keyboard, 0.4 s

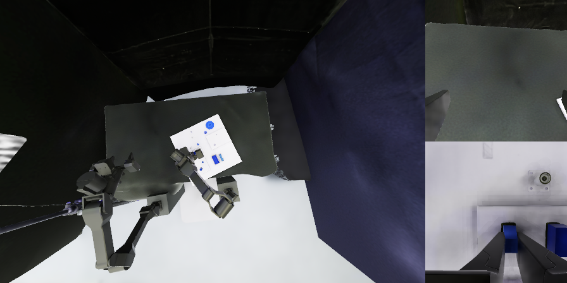R -153 884 -21, -10 97 24, 90 -1 43, 6. L -440 628 -18, -15 63 76, 98 1 19, 86. Camera 918, 0 100 9, 100 0 0

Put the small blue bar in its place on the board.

R> f2 x6
